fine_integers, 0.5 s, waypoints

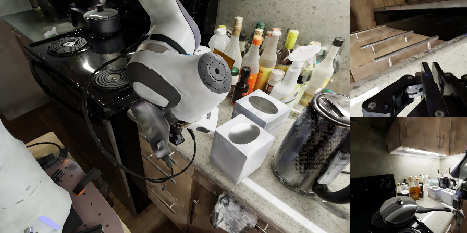R 355 -55 68, 8 52 -85, 14 84 53, 10. Camera 73 -393 534, 52 52 -68, 71 -71 0
35531,-5482,6816,2491,29741,8485,1035

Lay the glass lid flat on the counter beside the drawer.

47063,3077,13708,3960,31363,6237,4015
